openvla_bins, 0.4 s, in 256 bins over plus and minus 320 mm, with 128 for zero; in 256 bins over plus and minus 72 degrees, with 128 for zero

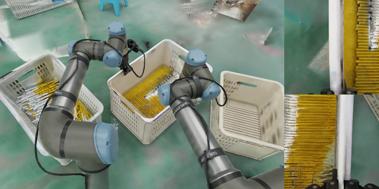R 205 9 1022, 2 48 88, 71 61 -35, 9. L -97 -123 1112, 6 51 86, 71 58 -39, 9. Camera 1143, 3 -55 -84

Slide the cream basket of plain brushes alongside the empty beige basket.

129 128 128 128 128 128 0 128 128 128 128 128 128 1
